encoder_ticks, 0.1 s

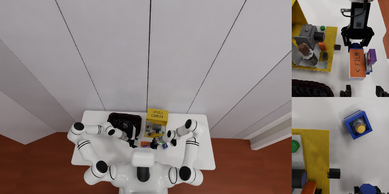R joints 86 80 -20 95 -10 2 93, 264 -60 80, 1 41 -91, -100 2 0, 28. L joints -63 -61 -11 -103 70 -26 45, 262 72 139, -1 -50 -87, -100 2 0, 54. Camera -96 -8 1435, 52 1 -85, 4 -100 1
3026,2963,1819,3125,1939,2073,3102,28,1336,1349,1919,873,2849,1750,2564,54

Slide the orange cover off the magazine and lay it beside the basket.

3026,2963,1819,3125,1939,2073,3101,0,1328,1331,1928,884,2858,1758,2551,53
